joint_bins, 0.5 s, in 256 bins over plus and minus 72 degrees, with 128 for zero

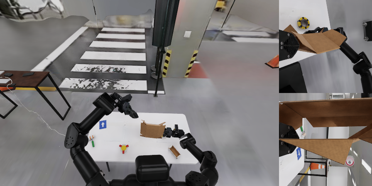R joints -45 -47 71 -70 -64 -30 61, 473 -91 254, 9 100 -1, 100 -9 2, 4. L joints -102 48 -72 -93 47 39 -84, 452 83 519, -17 -70 -69, -97 24 0, 0. Camera -52 58 1299, 70 1 -71, 3 -100 2

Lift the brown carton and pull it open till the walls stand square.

128 129 128 129 127 129 131 0 128 128 128 128 128 128 128 0
